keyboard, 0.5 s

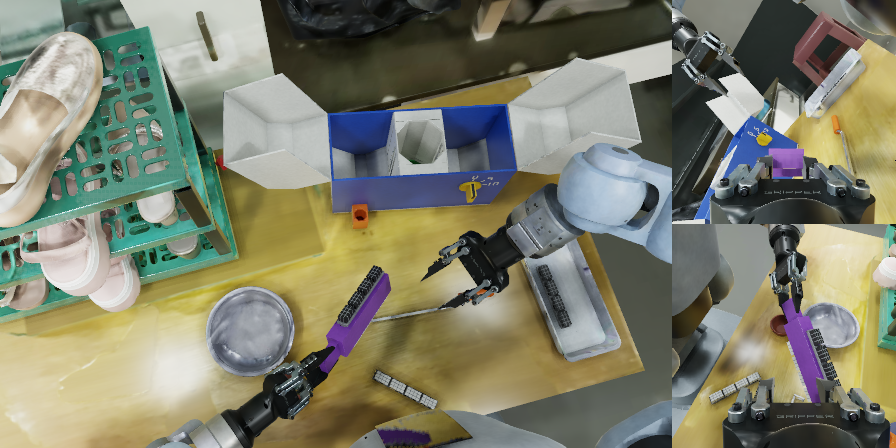R 149 881 144, -55 78 -29, -54 -7 84, 46. L -8 975 53, 77 21 60, 20 82 -53, 30. Camera 1178, 0 96 27, 100 0 0

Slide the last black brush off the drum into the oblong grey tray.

R> a44 r8 s7 i2 q8 l1 L> a12 f1 s11 i12 e2 j4 x30
